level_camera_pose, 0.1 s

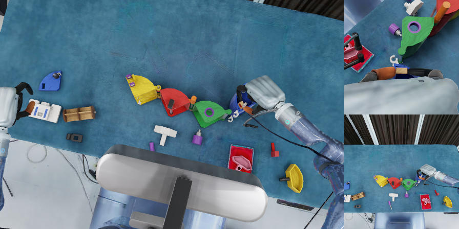R 221 949 212, -45 87 -21, -48 -3 88, 20, tips 3 102 108, -8 121 133, -13 79 74, -29 85 66, -47 88 59. L -407 879 214, 48 80 36, -2 -40 92, 18, tips -3 103 110, 14 123 133, 23 76 92, 36 81 76, 55 87 71. Camera 1103, 0 98 18, 100 0 0
R555737303455587479452497588020t500500500i500500500m500500500r500500500l500500500 L398720304548580536498460592018t500500500i500500500m500500500r500500500l500500500

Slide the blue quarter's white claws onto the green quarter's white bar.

R554738303455587479452497588000i500499500 L398720304548580536498460592024
